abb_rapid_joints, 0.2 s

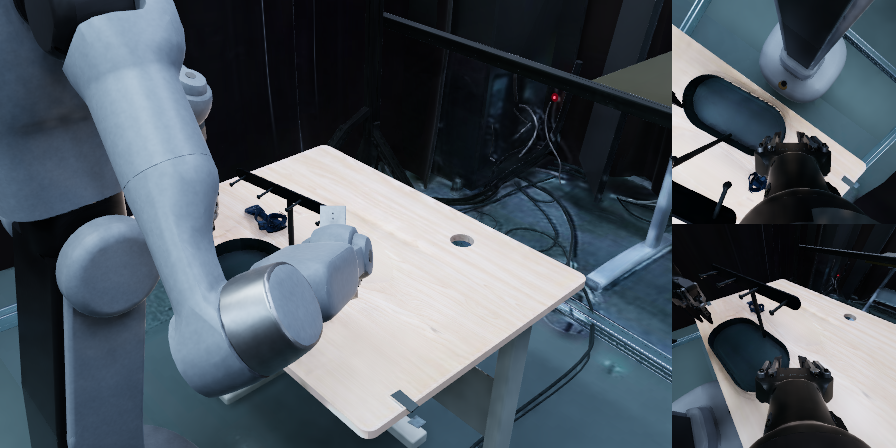R joints -73 42 -6 101 23 -19 -16, 380 -135 60, 48 54 -69, 75 -66 1, 39. L joints 13 -44 72 -114 30 25 67, 265 134 65, 0 -1 -100, -59 81 -1, 36. Camera -279 -893 816, 56 64 -53, 75 -66 0
T_ROB_R: MoveAbsJ [-73.2,41.9,-5.8,100.8,22.6,-19.4,-15.6], vmax, fine, tool0;
T_ROB_R: g_MoveTo 39.0;
T_ROB_L: MoveAbsJ [13.1,-43.7,72.3,-113.8,30.3,25.4,66.7], vmax, fine, tool0;
T_ROB_L: g_MoveTo 36.2;

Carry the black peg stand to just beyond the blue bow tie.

T_ROB_R: MoveAbsJ [-73.6,42.4,-5.7,100.5,22.5,-19.3,-14.8], vmax, fine, tool0;
T_ROB_R: g_MoveTo 39.8;
T_ROB_L: MoveAbsJ [13.5,-44.9,72.2,-112.3,30.1,25.5,66.5], vmax, fine, tool0;
T_ROB_L: g_MoveTo 36.4;
